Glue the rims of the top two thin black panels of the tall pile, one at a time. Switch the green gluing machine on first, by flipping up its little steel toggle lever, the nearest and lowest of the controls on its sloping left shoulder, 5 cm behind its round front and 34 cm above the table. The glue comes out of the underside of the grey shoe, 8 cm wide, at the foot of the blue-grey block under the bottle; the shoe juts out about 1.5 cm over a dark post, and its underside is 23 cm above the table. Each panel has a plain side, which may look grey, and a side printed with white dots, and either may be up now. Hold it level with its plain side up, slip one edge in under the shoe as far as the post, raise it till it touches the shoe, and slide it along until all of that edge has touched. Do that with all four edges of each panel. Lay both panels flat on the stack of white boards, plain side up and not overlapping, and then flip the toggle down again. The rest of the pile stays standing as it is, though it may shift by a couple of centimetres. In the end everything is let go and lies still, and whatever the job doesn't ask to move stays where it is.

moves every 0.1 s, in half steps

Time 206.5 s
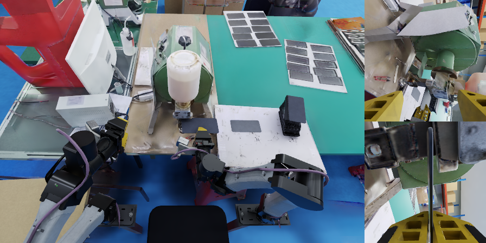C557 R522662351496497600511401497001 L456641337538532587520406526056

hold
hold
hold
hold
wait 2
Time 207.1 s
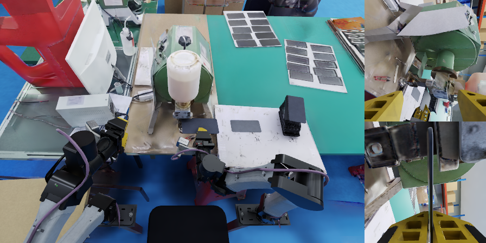C557 R522662350496497600510401497001 L456641337538532587520406526056

hold
hold
hold
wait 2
R500496500498500498500
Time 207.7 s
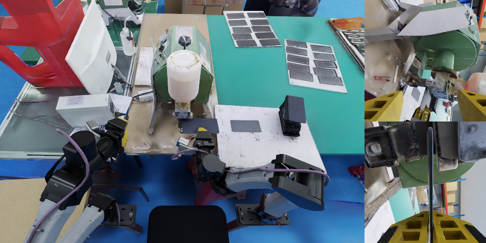C557 R522662350496497600510401497001 L456641337538532587520406526056

R498494498498502496500
R498490498496502496500
R496490500497502494500
R496486504
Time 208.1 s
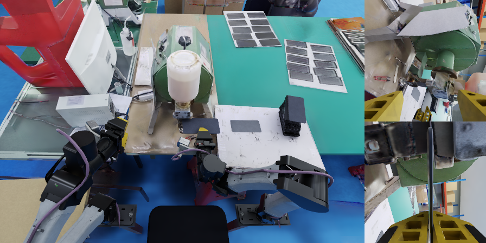C557 R523661349496497600509400498001 L456641337538532587520406526056

R494482503
R494480505
R494480505
R494476505
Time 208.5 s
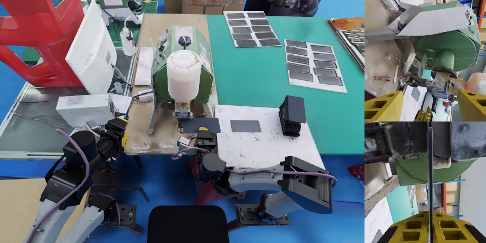C557 R523660349497498600506400499001 L456641337538532587520406526056

R492472505
R492468505
R494466503501500506500
R494466503503500508500
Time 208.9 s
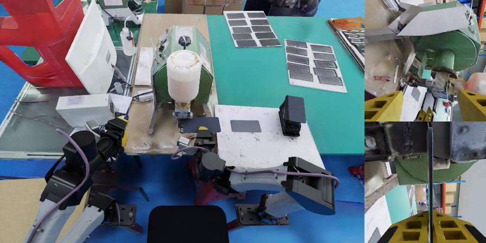C557 R523659350497500600503400500001 L456641337538532587520406526056

R494468503503500510500
R492470505503500512500
R492470505503500512500
R492470505505500512500
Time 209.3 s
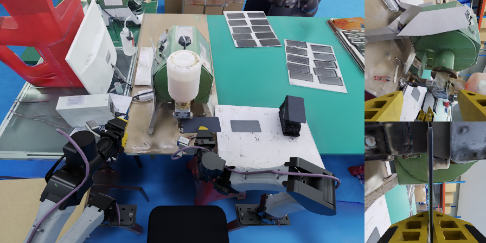C557 R523659350497500600502400500001 L456641337538532587520406526056

R494470503505500512500
R494472503505500512500
R500500500500500500500
R500500500
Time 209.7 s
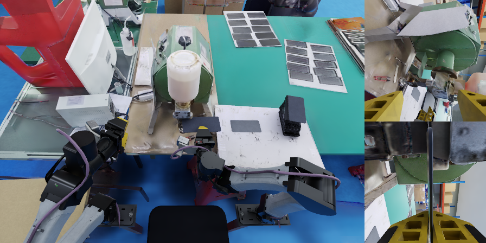C557 R522659350497500600501400500001 L456641337538532587520406526056

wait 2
R490504501503496508500
R478508504505494516500
R466506503505494516500
R456504500503494512500
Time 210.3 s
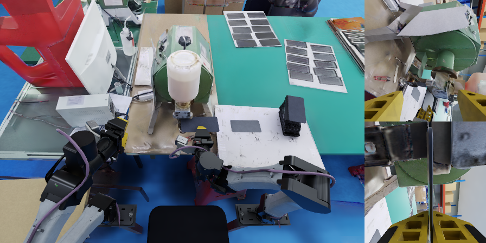C557 R521659350498499600504400499001 L456641337538532587520406526056

R450500498503494506500
R448498496502492504500
R444496497502490502500
R442496497502490500500
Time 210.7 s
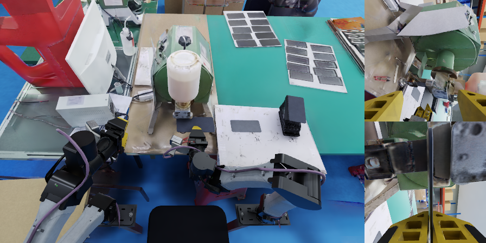C557 R516659350500499600504400499001 L456641337538532587520406526056

R436496497502488500500
R432496496502486500500
R432498496504486500500
R430498496504484500500
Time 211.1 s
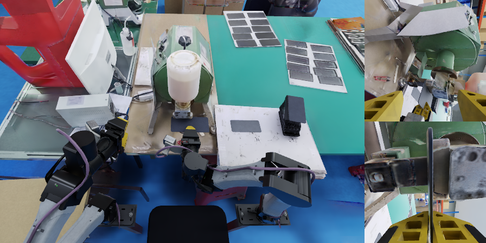C557 R510659350502499600502400499001 L456641337538532587520406526056

R428500496504484500500
R432500496502484498500
R432502494502484498500
R430502494502484496500
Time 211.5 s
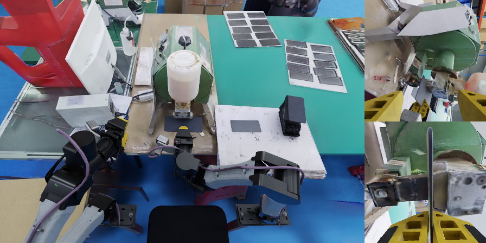C557 R504659350502498600501400498001 L456641337538532587520406526056

R428504494502482496500
R428504492502482494500
R432506492502482494500
R437506491503484492500
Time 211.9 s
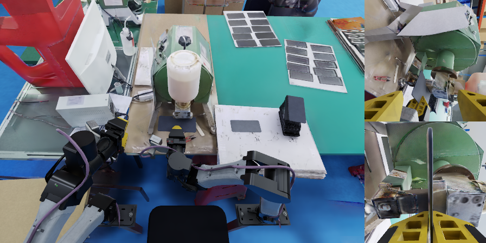C557 R498659350502498600501400498001 L456641337538532587520406526056

R441506491501482492500
R451506490501482492500
R453508490501482492500
R449508490501482492500
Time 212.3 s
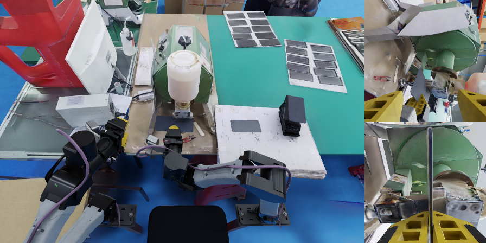C557 R496659350503498600500400498001 L456641337538532587520406526056

R445508489503482492500
R443510489501482492500
R447510488501482492500
R455510488501482492500
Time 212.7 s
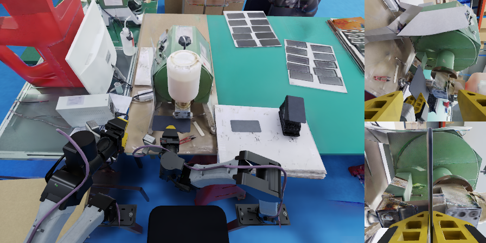C557 R493659350503498600501400498001 L456641337538532587520406526056

R459510489501480492500
R461510489501480492500
R461510489501480492500
R461510489501480492500
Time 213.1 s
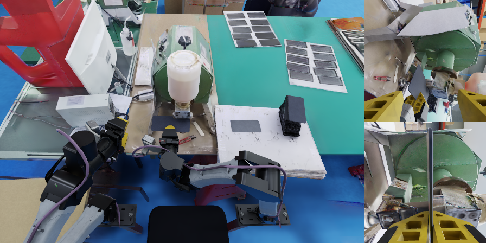C557 R492659350501498600500400498001 L456641337538532587520406526056

R463510489501482492500
R475510492501488492500
R488510497500494494500
R502508502
